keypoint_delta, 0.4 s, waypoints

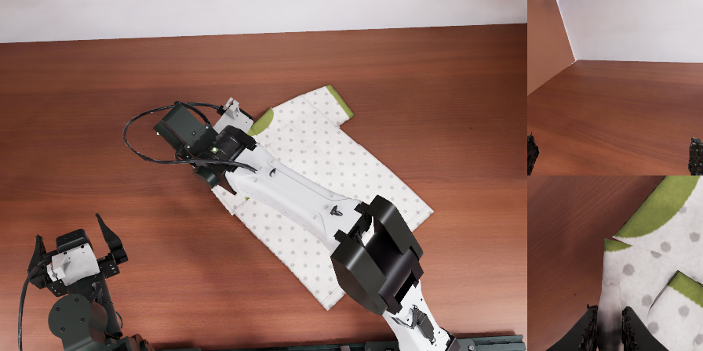R -119 768 364, -18 84 51, 79 43 -43, 12. L -329 712 188, -43 10 90, 89 18 41, 88. Camera 895, -1 93 37, 100 1 0

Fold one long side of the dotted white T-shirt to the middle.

R447551494524500509506489519 L500501500501499501501499501
